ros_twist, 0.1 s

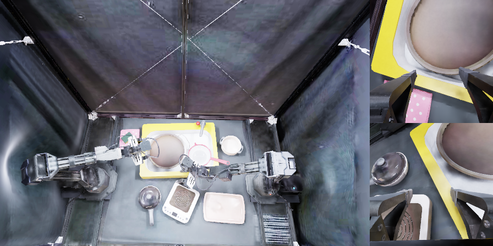R 24 12 80, 6 75 -65, 89 -34 -31, 60. L 161 198 129, 41 -45 -79, -90 -32 -28, 60. Camera -226 2 1241, 45 -1 -90, 2 -100 2

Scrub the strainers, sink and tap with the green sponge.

right_twist: {linear: {x: 0.000, y: 0.000, z: 0.000}, angular: {x: 0.00, y: 0.00, z: 0.00}}
right_gripper: {position: 0.060}
left_twist: {linear: {x: 0.109, y: 0.168, z: -0.003}, angular: {x: -0.02, y: 0.33, z: 0.46}}
left_gripper: {position: 0.060}
